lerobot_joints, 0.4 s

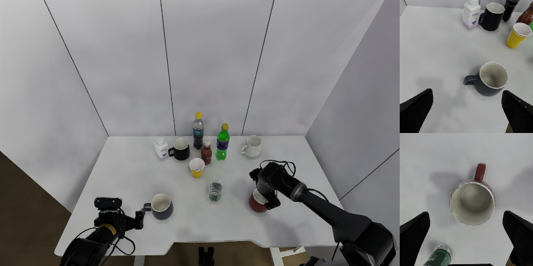R joints 32 83 -63 -19 68 113, 273 -217 132, 25 -18 -95, -94 -30 -19, 99. L joints -15 28 -34 7 52 -15, 179 280 188, 72 -12 -68, -8 -99 9, 91. Camera -96 57 845, 70 -3 -71, -3 -100 1
{"right_j1.pos": 31.8, "right_j2.pos": 83.1, "right_j3.pos": -62.7, "right_j4.pos": -18.9, "right_j5.pos": 67.8, "right_j6.pos": 112.5, "right_grip.pos": 100, "left_j1.pos": -14.9, "left_j2.pos": 28.1, "left_j3.pos": -33.5, "left_j4.pos": 6.7, "left_j5.pos": 51.8, "left_j6.pos": -14.5, "left_grip.pos": 91}

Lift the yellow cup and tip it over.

{"right_j1.pos": 31.0, "right_j2.pos": 77.8, "right_j3.pos": -61.0, "right_j4.pos": -17.2, "right_j5.pos": 67.5, "right_j6.pos": 106.3, "right_grip.pos": 100, "left_j1.pos": -27.1, "left_j2.pos": 50.0, "left_j3.pos": -42.4, "left_j4.pos": 17.5, "left_j5.pos": 47.1, "left_j6.pos": -35.0, "left_grip.pos": 90}
